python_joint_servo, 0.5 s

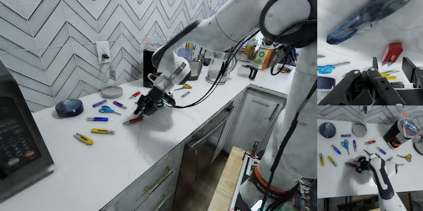R joints 4 9 -13 -128 69 127 -126, 579 60 27, 27 67 -69, -92 38 0, 43. Camera 152 512 478, 48 -70 -53, -81 -59 5
arm.servo_j([0.076, 0.159, -0.223, -2.231, 1.198, 2.218, -2.199])
arm.gripper.move(0.043)

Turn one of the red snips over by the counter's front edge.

arm.servo_j([0.050, 0.186, -0.225, -2.251, 1.279, 2.170, -2.294])
arm.gripper.move(0.044)
